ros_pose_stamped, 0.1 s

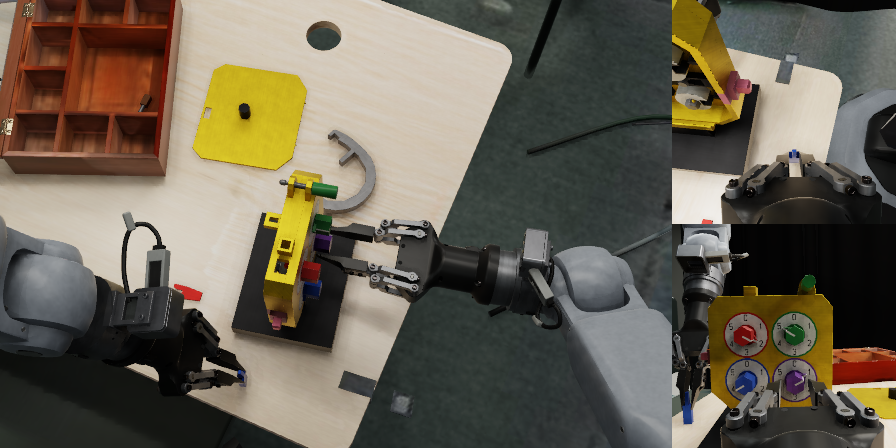R 441 187 81, -21 98 1, 98 21 0, 31. L 273 225 30, 16 -48 -86, -95 -32 0, 12. Camera 108 33 1015, 35 15 -92, 40 -92 0
right_pose: {position: {x: 0.4415, y: 0.1869, z: 0.0809}, orientation: {x: -0.444, y: -0.547, z: -0.445, w: 0.553}}
right_gripper: {position: 0.0310}
left_pose: {position: {x: 0.2727, y: 0.2250, z: 0.0298}, orientation: {x: 0.784, y: -0.562, z: 0.213, w: 0.154}}
left_gripper: {position: 0.0116}

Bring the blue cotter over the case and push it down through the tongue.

right_pose: {position: {x: 0.4422, y: 0.1764, z: 0.0808}, orientation: {x: -0.444, y: -0.547, z: -0.444, w: 0.553}}
right_gripper: {position: 0.0319}
left_pose: {position: {x: 0.2728, y: 0.2250, z: 0.0417}, orientation: {x: 0.784, y: -0.562, z: 0.213, w: 0.154}}
left_gripper: {position: 0.0000}
